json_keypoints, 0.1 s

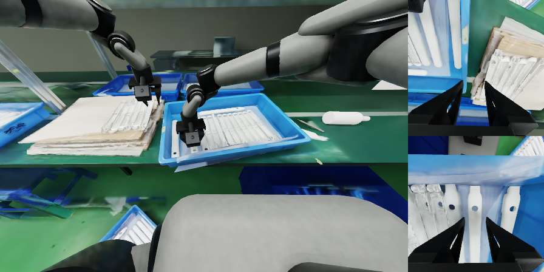R 369 112 47, -14 -4 -99, -19 98 -1, 42. L 485 277 163, 7 7 -100, -26 96 5, 42. Base. Camera 65 61 396, 70 2 -71, 1 -100 -1
{"right": {"points": [385.3, 117.1, 165.5, 374.9, 82.1, 47.1, 363.1, 142.7, 46.3]}, "left": {"points": [476.4, 268.6, 282.2, 476.7, 306.8, 164.2, 493.2, 246.7, 161.3]}, "base": [0.0, 0.0, 0.000]}

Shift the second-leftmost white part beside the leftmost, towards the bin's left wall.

{"right": {"points": [395.5, 112.1, 152.7, 384.7, 77.5, 34.2, 373.6, 138.1, 33.6]}, "left": {"points": [476.4, 268.8, 282.2, 476.6, 307.4, 164.2, 493.3, 246.5, 161.3]}}
